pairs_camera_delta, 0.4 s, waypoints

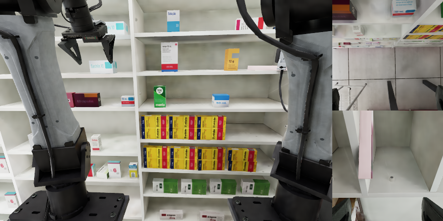R 426 -162 517, 23 -27 94, -3 -96 -27, 70. L -224 -161 517, 5 75 66, 100 -1 -6, 98. Camera 173, -2 -96 -26

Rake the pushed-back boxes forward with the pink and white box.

R: position x=-5 y=+9 z=-8 rotation rx=-1.1 ry=-1.2 rz=+0.7 grip=+1 | L: position x=+0 y=+0 z=+0 grip=+1
